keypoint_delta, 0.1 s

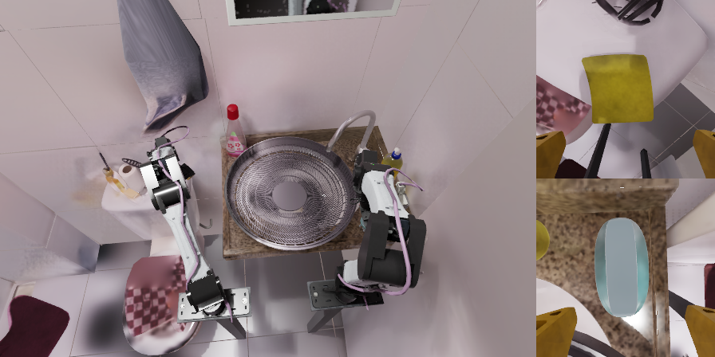R 316 830 402, 41 91 -1, 6 -3 -100, 81. L -380 1010 621, -14 98 10, 69 2 72, 94. Camera 930, -1 84 54, 100 1 0

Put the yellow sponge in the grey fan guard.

R517528501498497504501503513 L483535505490498506501500497
